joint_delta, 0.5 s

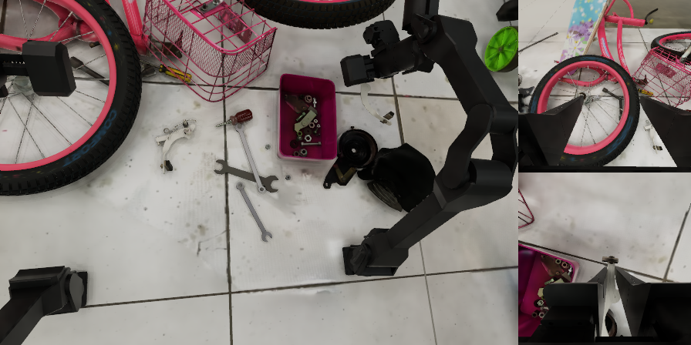R joints -6 115 96 -56 -5 -19, 443 -344 96, 27 6 -96, 24 -97 1, 9. L joints 0 69 73 -45 1 0, 346 307 272, 75 -1 -67, -1 -100 1, 86. Camera 74 75 702, 20 -22 -95, -8 -97 21

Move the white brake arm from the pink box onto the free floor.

R384642594542478424491
